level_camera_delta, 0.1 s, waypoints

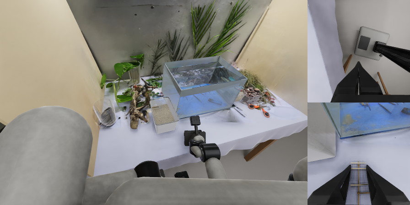R 200 648 400, -5 67 74, 100 0 6, 40. L 37 616 125, 20 98 6, 24 1 -97, 0. Base. Camera 663, 1 72 70, 100 -1 0

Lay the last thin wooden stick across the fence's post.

R499500500500500500513 L500500501500500500500 B500500500
